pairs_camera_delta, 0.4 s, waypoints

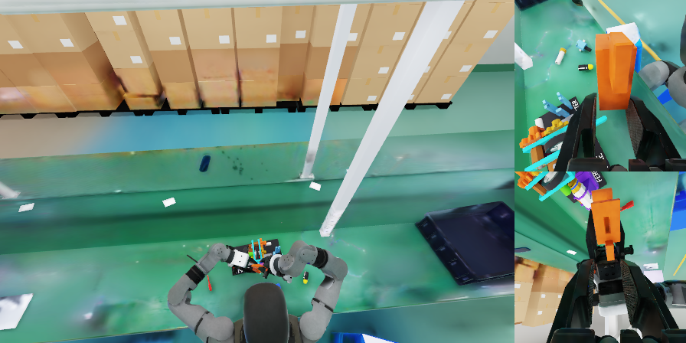R 14 349 782, -56 35 75, -37 71 -60, 22. L -8 392 845, 83 49 25, -33 81 -49, 24. Camera 1129, -1 -66 -75

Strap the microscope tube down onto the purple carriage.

R: position x=-11 y=+1 z=-4 rotation rx=+6.3 ry=-1.8 rz=-4.6 grip=-1 | L: position x=+0 y=+0 z=+0 grip=-24
